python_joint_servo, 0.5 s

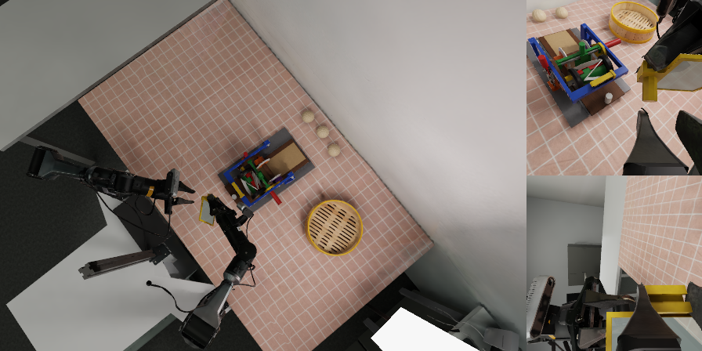R joints 19 87 -53 86 61 -33, 265 -7 242, 8 95 -31, 10 -31 -94, 40. L joints -51 60 -48 4 29 -17, 210 50 254, 53 -60 -59, -66 -74 16, 29. Camera 341 -178 1400, 9 11 -99, 78 -63 0
right.servo_j([0.336, 1.527, -0.922, 1.499, 1.062, -0.569])
right.gripper.move(0.040)
left.servo_j([-0.893, 1.049, -0.846, 0.073, 0.503, -0.294])
left.gripper.move(0.029)

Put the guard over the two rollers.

right.servo_j([0.334, 1.531, -0.919, 1.514, 1.110, -0.566])
right.gripper.move(0.000)
left.servo_j([-0.909, 1.035, -0.833, 0.107, 0.479, -0.303])
